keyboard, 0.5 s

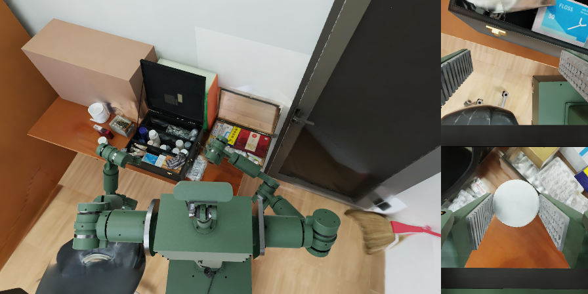R -24 1290 678, -14 94 32, 92 0 40, 48. L -459 1251 585, 2 96 28, 100 -1 -5, 85. Camera 1395, 1 88 48, 100 -2 0

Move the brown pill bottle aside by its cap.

R> w1 z15 L> d15 r2 w3 i1 e1 l1
